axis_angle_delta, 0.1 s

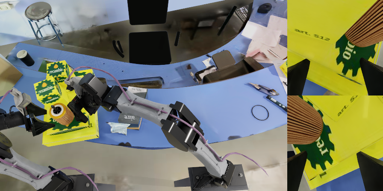R 287 240 99, 10 80 -59, 87 -36 -33, 87. L 267 383 91, 38 -83 -41, -80 -52 30, 87. Camera -25 -16 852, 44 -1 -90, -6 -100 -2

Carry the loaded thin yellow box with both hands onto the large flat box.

right position: -2.8 1.5 -0.5; rotation: 0.28 0.19 0.94 4.4
left position: -0.8 -1.6 -1.4; rotation: -0.80 0.59 -0.08 5.7
